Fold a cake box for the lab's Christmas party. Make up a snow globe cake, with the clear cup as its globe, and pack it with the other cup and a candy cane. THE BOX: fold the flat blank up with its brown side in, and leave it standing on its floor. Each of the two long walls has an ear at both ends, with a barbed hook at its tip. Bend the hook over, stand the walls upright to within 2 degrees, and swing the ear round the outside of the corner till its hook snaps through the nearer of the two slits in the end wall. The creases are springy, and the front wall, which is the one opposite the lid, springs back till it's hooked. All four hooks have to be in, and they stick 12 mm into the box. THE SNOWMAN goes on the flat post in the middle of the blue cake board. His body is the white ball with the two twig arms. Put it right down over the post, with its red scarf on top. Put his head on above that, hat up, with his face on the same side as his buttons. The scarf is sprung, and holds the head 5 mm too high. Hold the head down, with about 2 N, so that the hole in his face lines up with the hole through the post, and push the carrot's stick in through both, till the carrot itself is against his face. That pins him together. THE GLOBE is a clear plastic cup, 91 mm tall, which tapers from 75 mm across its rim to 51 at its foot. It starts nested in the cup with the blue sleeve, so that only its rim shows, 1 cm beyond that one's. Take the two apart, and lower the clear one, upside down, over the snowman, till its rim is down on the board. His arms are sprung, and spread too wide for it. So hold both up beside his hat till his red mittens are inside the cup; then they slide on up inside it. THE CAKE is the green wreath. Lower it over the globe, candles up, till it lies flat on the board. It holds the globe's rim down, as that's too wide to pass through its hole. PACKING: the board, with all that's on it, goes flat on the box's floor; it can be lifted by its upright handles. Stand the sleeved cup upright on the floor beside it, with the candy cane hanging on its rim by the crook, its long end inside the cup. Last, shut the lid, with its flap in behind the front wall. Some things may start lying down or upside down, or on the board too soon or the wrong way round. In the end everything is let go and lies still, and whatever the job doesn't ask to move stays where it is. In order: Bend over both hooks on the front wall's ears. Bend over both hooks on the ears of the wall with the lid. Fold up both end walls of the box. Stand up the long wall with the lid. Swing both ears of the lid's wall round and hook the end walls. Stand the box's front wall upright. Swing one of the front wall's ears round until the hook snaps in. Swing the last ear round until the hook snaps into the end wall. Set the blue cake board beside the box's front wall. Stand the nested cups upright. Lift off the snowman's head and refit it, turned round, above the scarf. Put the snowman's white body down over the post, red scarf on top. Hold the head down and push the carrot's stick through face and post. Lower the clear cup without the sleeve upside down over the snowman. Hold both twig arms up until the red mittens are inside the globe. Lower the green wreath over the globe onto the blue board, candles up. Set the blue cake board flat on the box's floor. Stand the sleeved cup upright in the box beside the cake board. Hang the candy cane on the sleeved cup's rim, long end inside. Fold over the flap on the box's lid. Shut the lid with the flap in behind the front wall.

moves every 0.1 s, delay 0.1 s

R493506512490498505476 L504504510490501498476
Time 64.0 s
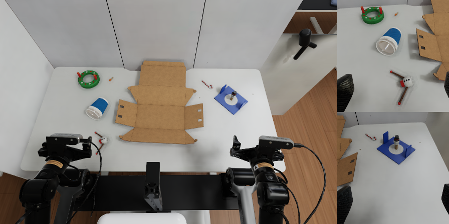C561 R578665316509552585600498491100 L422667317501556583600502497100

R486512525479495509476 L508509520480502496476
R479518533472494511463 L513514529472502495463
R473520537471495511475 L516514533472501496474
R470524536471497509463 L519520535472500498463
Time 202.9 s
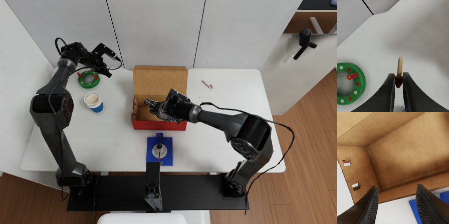C561 R496688363468582548586546478041 L436680405524589540574511433008

R505461535550451493495 L560484443510517496500
R505469516547450489495 L560495440508518497500
R504480497542454488500 L557507438504518497500
R502486492531467490500 L537507459502512498500
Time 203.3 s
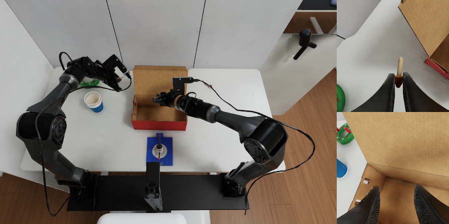C561 R499680372445558559583532546037 L455678385535584541558515420008

R504489488533469490500 L536510458501512498500
R505501470533464491500 L537516451500513498500
R506513451534455490500 L542524438498516499500
R504525431526453493500 L540530431496518500500
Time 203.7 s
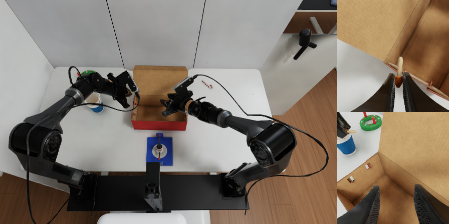C561 R503683364429548552560503580037 L467683369541585534544514411008

R503532420518453495500 L536533430495518501500
R503534415507458500500 L528536430494519503500
R505536414499463502500 L523538429493519504500
R498535427492472504500 L514543430491518506500
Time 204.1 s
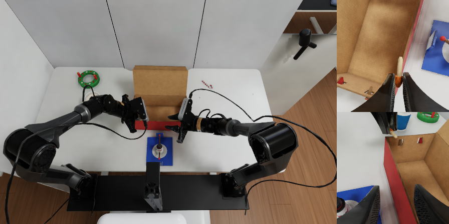C561 R505695338413546519517492598037 L477695345544588517522508403008

R491533442490479504500 L508547431489517508500
R490519467493488503500 L503548448491512507500
R493507485497494502500 L501549464493508505500
R496499495 L500539482496503503500
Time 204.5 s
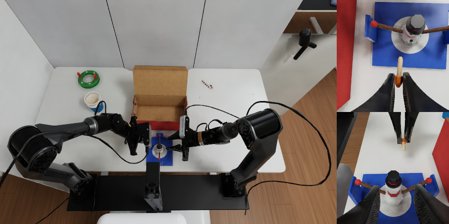C561 R504703324411546500500500600037 L479709326538592501504499400008

R497497498 L500528492
R497497498 L500516497
R497498498 L500509498
R497497498 L499505497
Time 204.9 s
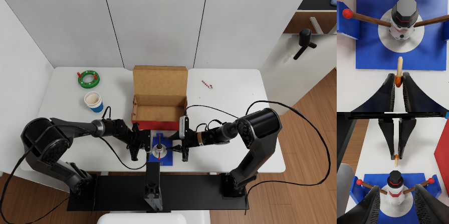C561 R504703324411546500500500600037 L479715325538592500504499400008

R497497498 L499504496
R497497498 L499504496
R497497498 L499504496
R497497498 L499504496
R497497498 L499504496
R497498498 L498504497
R498499499 L499503498
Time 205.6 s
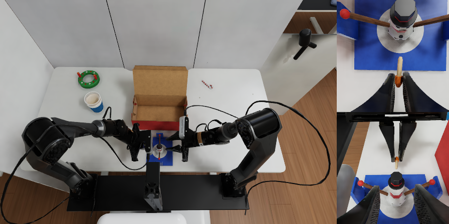C561 R504703323411545499499501600037 L479716325538593500503498400008

hold
hold
hold
R489505501
R478510502
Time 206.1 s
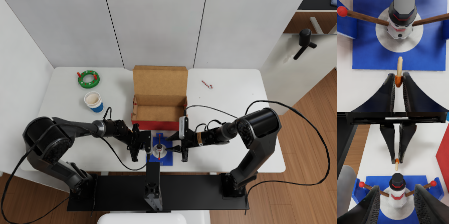C561 R503703323411545498499502600037 L479716325537593500504498400008

R475511503
R477510506502501502500
R486506505
R492502504
